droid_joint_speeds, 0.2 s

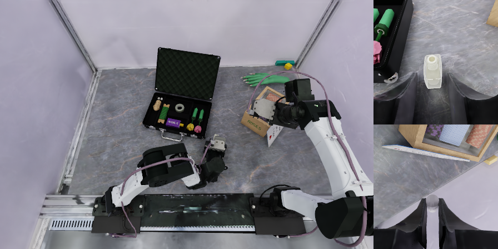R joints 4 69 67 -59 3 -72, 281 -328 202, 48 -2 -88, 85 -26 47, 14. L joints -72 133 54 69 -61 -7, 277 -88 20, 98 -20 -9, -20 -98 -2, 38. Camera -112 15 859, 49 3 -87, 1 -100 -3

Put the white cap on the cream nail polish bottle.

[0.00, 0.00, 0.00, 0.00, 0.00, 0.00, 1.00, 0.00, 0.01, -0.01, 0.05, -0.01, 0.02, 0.64]
